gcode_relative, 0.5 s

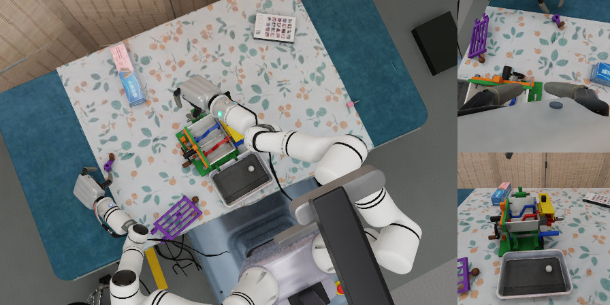R 527 84 266, -19 60 -78, 97 23 -6, 24, tips -11 73 129, -10 122 136, -17 87 81, -34 86 77, -53 91 74. L 511 422 46, 41 -46 -79, 75 67 0, 41, tips -5 63 135, -4 127 143, 7 85 85, 25 87 81, 44 93 78. Camera 255 77 1385, 10 -5 -99, -44 -90 0

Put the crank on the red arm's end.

T1 G91 G1 X-0.7 Y5.2 Z1.2 A0.1 B-0.4 C0.5 S30.9
T1 M100 (thumb) 0.0 -0.9 0.3
T2 G91 G1 X-0.3 Y0.3 Z1.1 A0.1 B0.0 C0.1 S38.1
